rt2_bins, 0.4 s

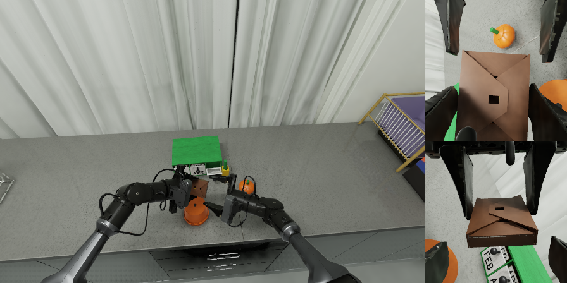R 305 -39 203, 44 89 -12, 68 -25 69, 84. L 315 11 215, 36 -73 -58, -66 24 -71, 57. Camera -50 -27 854, 66 -4 -75, -7 -100 0

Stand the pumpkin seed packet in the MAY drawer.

0 130 132 128 128 128 128 36 128 128 128 128 128 128 125
